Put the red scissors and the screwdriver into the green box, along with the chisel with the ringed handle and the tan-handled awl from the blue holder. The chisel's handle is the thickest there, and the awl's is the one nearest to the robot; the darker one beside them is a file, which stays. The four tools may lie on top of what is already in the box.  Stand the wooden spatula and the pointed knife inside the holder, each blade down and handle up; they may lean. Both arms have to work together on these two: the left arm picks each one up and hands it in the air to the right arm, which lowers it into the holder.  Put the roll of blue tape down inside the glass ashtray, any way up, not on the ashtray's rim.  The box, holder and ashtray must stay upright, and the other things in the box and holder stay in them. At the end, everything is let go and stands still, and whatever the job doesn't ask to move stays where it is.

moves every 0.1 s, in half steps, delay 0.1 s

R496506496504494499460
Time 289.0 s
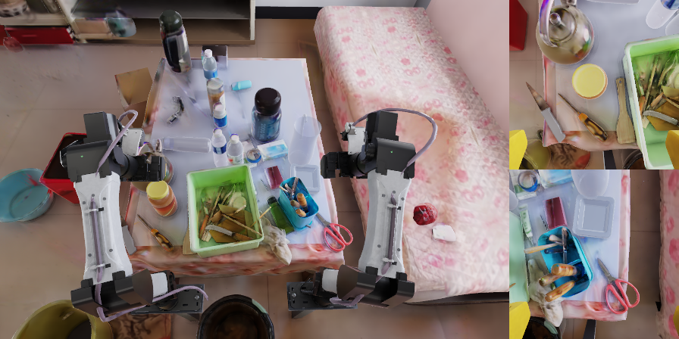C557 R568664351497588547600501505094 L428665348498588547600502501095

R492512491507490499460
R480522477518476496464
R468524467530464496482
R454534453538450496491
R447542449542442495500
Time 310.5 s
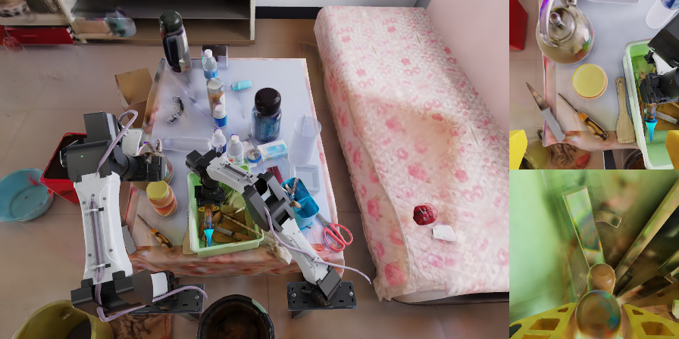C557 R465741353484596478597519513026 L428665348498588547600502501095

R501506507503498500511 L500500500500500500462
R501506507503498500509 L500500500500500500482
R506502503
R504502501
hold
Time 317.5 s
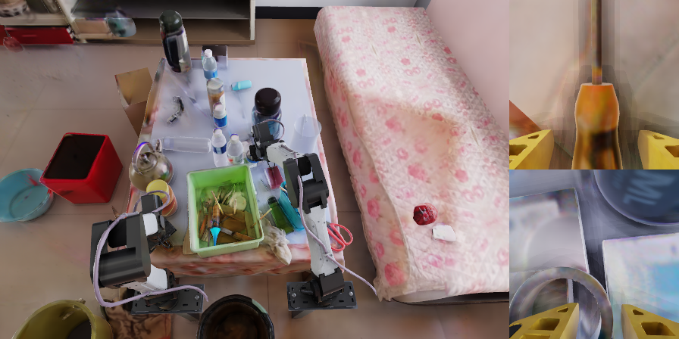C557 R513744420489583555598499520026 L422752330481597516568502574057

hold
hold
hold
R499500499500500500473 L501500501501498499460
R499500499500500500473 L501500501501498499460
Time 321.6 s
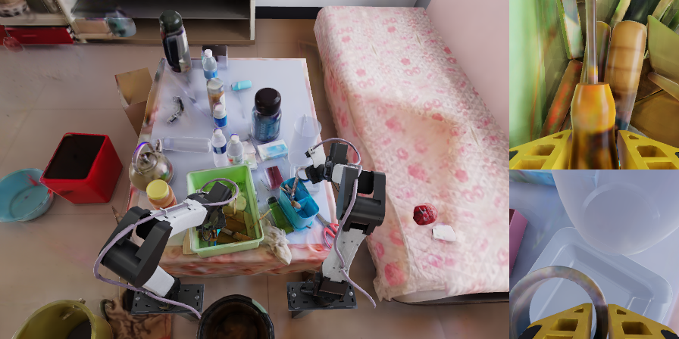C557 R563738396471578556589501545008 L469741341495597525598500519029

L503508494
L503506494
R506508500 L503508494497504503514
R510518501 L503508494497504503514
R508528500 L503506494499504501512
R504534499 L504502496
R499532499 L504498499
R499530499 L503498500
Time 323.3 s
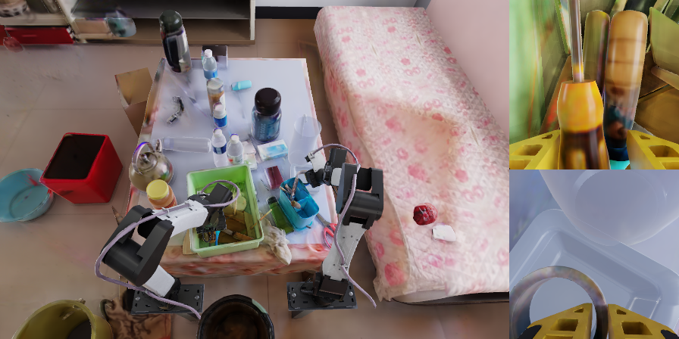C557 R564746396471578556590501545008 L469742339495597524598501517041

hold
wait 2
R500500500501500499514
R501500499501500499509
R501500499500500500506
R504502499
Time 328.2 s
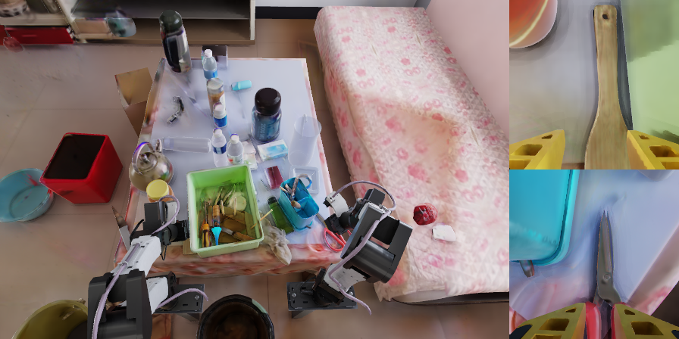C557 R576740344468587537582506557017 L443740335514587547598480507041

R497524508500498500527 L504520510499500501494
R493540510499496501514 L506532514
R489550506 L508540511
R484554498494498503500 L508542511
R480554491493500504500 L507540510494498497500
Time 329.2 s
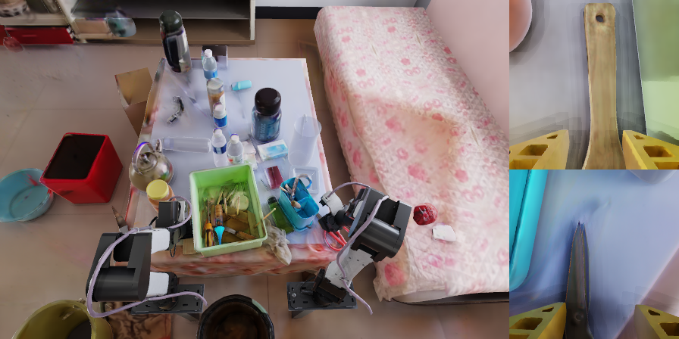C557 R576751351468586540581502559043 L447749340511587548598483508036

R485520473490500504500 L521506499497500494500
R486520472490500504500 L516508499499502493500
R485518473490500504500 L513512499499504493500
R485518473490500504500 L510516499497504494500
R486518474491500503500 L509518497497504494500
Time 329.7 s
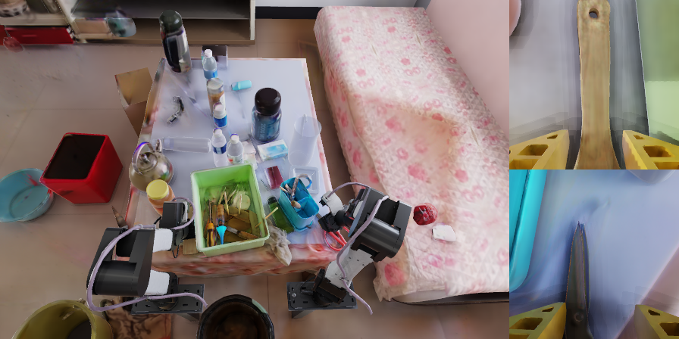C557 R576751351469586540581502558043 L448750341511587548598483509036

R486518474491500503500 L507516496497504494500
R486518472491500503500 L506514494497504494500
R487518473491500503500 L504510496497504494500
R487518473489498503500 L506510494496504496500
R493512482493498501500 L507510493496504496500
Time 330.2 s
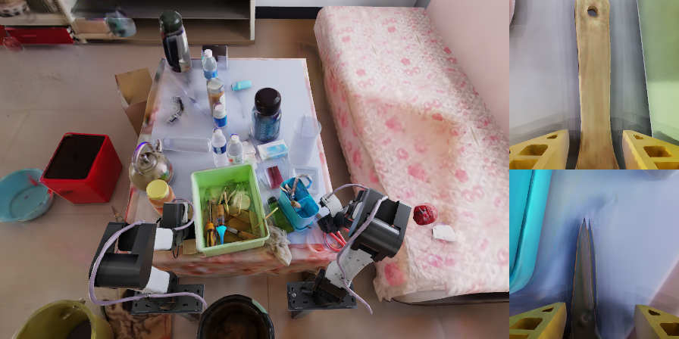C557 R575752350468586540581504558043 L448751341512587549598482508036

R497508489 L506510492496502496500
R496508490 L506510492496502496500
R496508487 L506510492496502496500
R496508487494500500500 L506510492496502496500
R496508487 L506510492496502496500
R496508487494500500460 L506510492496502496465
R496508487494498500460 L506510492494502497465
R494508489494498500478 L504508493494502497478
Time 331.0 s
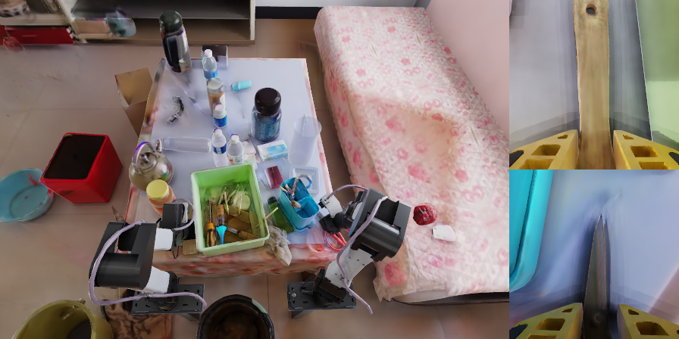C557 R575752349468586539581504558022 L449752341512587549598482508023

R497506491496500501479 L504508496494502497478
R497506491496500501479 L504506496497502497478
R500488489 L499496493
R504470484 L494488489
R511428489499498501490 L483460483
R527386510509496497490 L473436481
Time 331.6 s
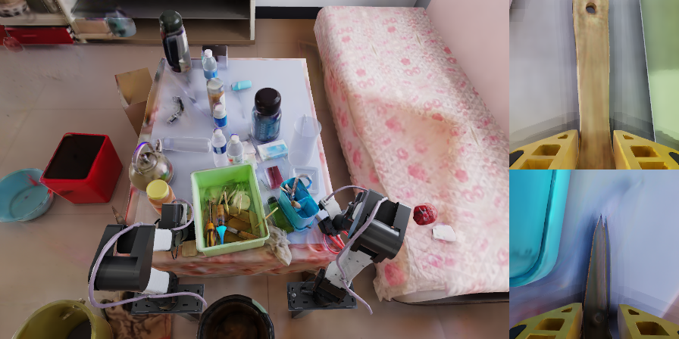C557 R571751342462588528581516557022 L447751336513589543598481509023

R535342558524488493490 L473412487511508500490
R530320591533482493490 L479396493523514500490
R492326598533474496490 L490386501528520500490
R455334594530468499490 L496384507530522502490
R412354587527464499490 L503372525523518500490
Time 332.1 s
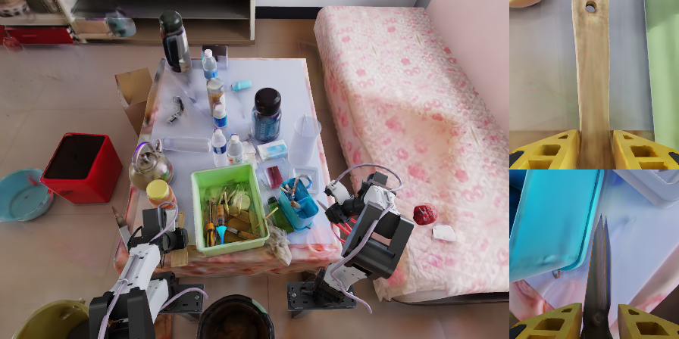C557 R572727348460588525575516564022 L443739327515589543598480507023

R390368583525466497490 L504360541514512500490
R371388571521468496490 L502364554513502502490
R365398563517472494490 L501378555510496501490
R362412557513474493490 L498410541504490501490
R360426554510474493490 L491430534503486503490
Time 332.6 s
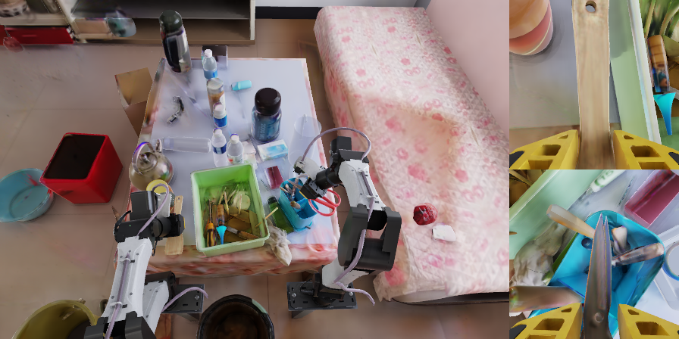C557 R545708360456588517552509585022 L444717332518587545598479502023

R358446556507472493490 L490454524504488504490
R357454557506468494490 L490464518507490504490
R358468564509464497490 L493472513506494503490
R360478565510460501490 L496472513506496503490
R360494563511456506490 L496472513506498503490
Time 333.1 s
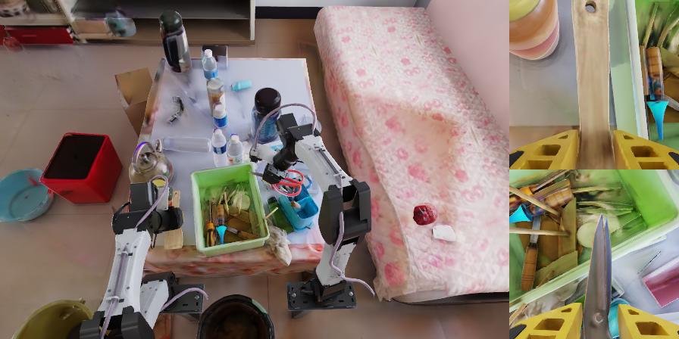C557 R514704369459591503526509596022 L443714334516588544597479507023

R358506558514452509490 L496472516507498504490
R357522537521456513490 L497478511506498503490
R356532519525462517490 L497490506
R377536498525476520490 L499494501
R403544487523488517490
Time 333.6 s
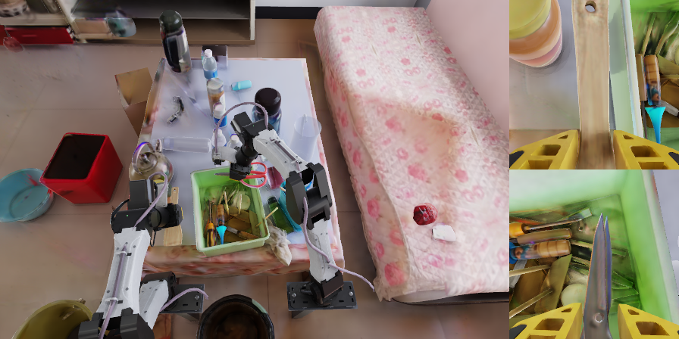C557 R484714376457590498498502600022 L443710335514587546598480508023

R451568481510498510490
R480574489503504506490
R496568504503506506490
R499570510501504504490
R501574507
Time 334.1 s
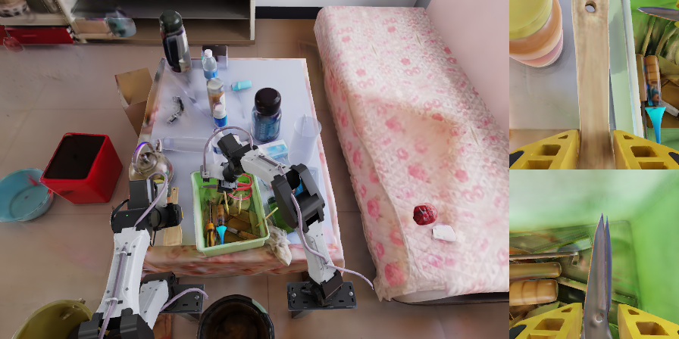C557 R475732373452588502494494600022 L443710335514588546598480508023

R501572507
R500552508
R497534511
R496510513503502506490
R497498514503502506490
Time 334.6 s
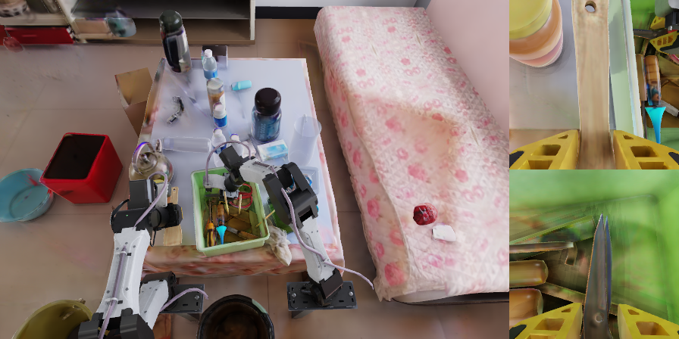C557 R475747372453588501494496600022 L443710335514588546598480508023

R496494513503502506490
R496494513503502506490
R497494511503502506490
R497494511503502506490
R499494510
R497494506
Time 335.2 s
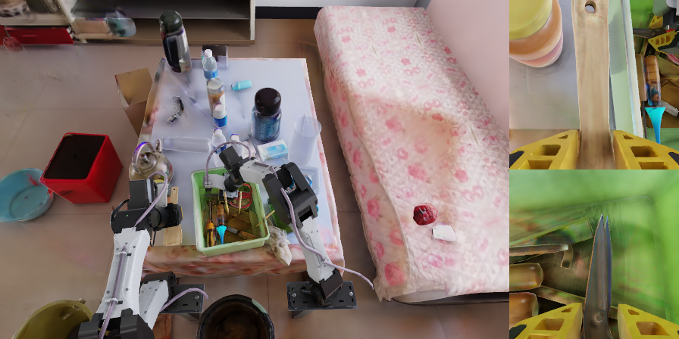C557 R475747372452588502495495600022 L443710335514587546598480508023

R497494503
R497496503
R499496501
R499496501
R499496501
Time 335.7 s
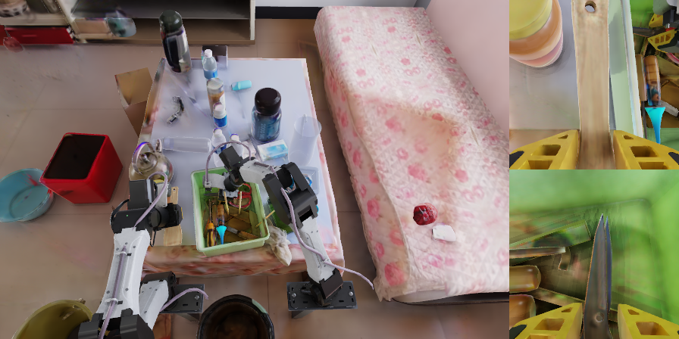C557 R475747373452588503495494600022 L443710335514587546598480508023

hold
hold
hold
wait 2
R500498503501500499529
R500498503501500499529
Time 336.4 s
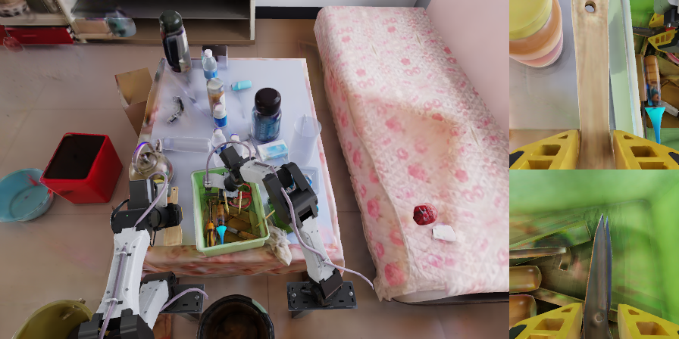C557 R474747373451587502495495600024 L443710335514587546598480508023

R500498503501500499522
hold
hold
hold
R500478503
R500460503
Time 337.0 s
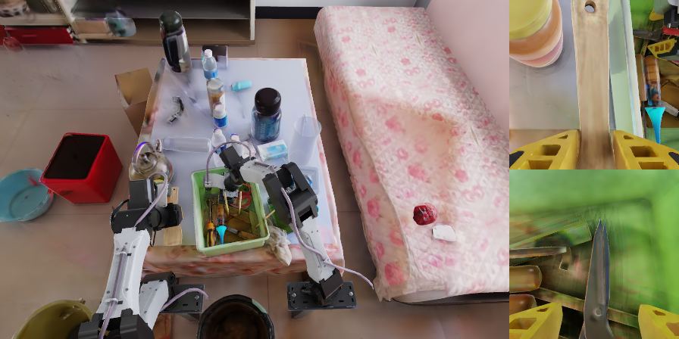C557 R475747372452588502495495600049 L443710335514587546598480508023

R496426507 L504494507504508504490
R493394513507500504500 L510488513510514507490
R489360517513500507500 L520474526520528517490
R484334521515500510500 L525462537530540524490
R503334525513504516500 L531450548538550533490
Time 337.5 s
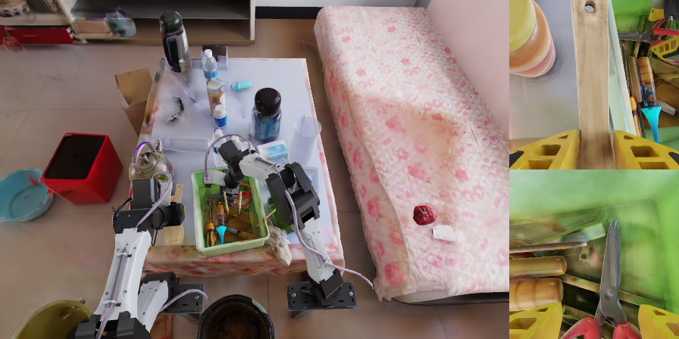C557 R476737370455589496495502600049 L446708337516585550599484497023

R522348526507508518500 L534446551542556537490
R561360524493518527500 L536446551542562540490
R585360526484524532500 L535446550542564543490
R596356523477530539500 L536446551544564544490
R592350522476534544500 L541448553542566546490
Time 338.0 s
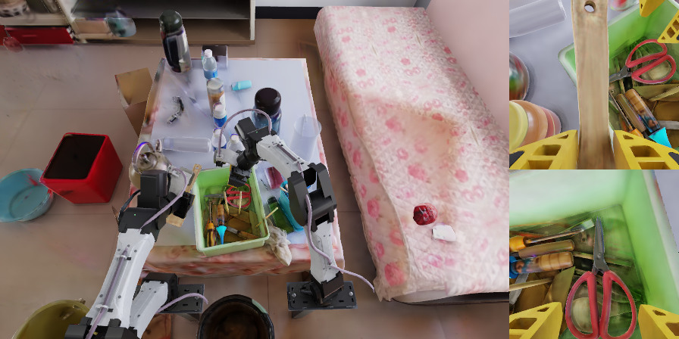C557 R489715375448585496507509599049 L454696348522571567591511459023

R576350509469540542500 L543454550541566544490
R565354500464546541500 L545454548541566541490
R534366489459554532500 L542460540535560536490
R513378479453562524500 L541466533531554531490
R497390475448566518500 L534474523524544524490
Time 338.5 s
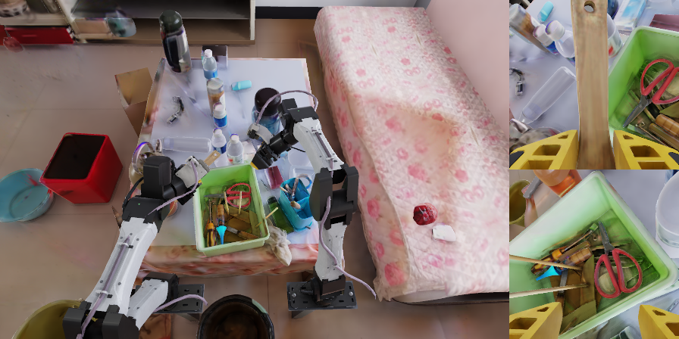C557 R507694378432573494534538586049 L461686358532559574563545437023

R492400474442570515500 L528482517518536519490
R497408483436572515500 L520490511511524511490
R502414487433572515500 L514494509507516507490
R504418490433572515500 L508498506504510501490
R504420490435574516500 L508500506503506500490
